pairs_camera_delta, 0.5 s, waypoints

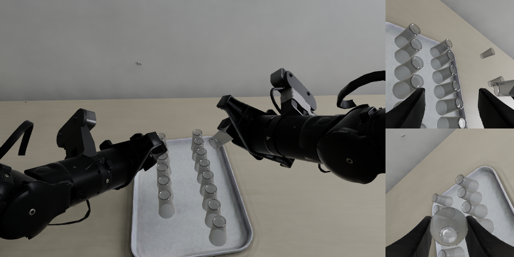R 71 5 468, -45 -3 89, 71 60 38, 32. L -78 46 456, 48 -13 87, 72 -51 -47, 51. Camera 462, -2 -78 -63

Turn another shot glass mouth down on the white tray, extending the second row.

R: position x=-37 y=+14 z=-6 rotation rx=-5.0 ry=-10.5 rz=+18.0 grip=-3 | L: position x=+25 y=-16 z=+12 rotation rx=-8.1 ry=+9.8 rz=-19.6 grip=+1
